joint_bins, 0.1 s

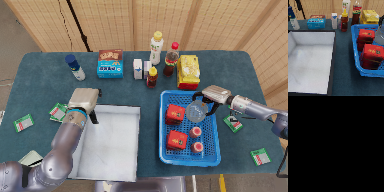R joints 47 -67 -10 -49 -117 59 71, 437 -327 122, -33 56 -76, 87 49 -2, 71, tips -23 80 127, -36 138 136, -34 80 85, -48 80 71, -62 79 58. L joints -87 -54 -20 -120 -29 60 60, 437 113 233, -3 -18 -98, 99 -15 0, 96, tips -5 68 139, 7 151 141, 19 78 94, 34 77 79, 51 79 68. Camera 199 -22 831, 41 -7 -91, -12 -99 2

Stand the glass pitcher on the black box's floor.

132 139 127 120 127 128 132 64 128 128 128 128 128 128 128 128 128 128 128 128 128 128 128 125 128 127 129 124 128 129 231 128 128 128 128 128 128 128 128 128 128 128 128 128 128 128
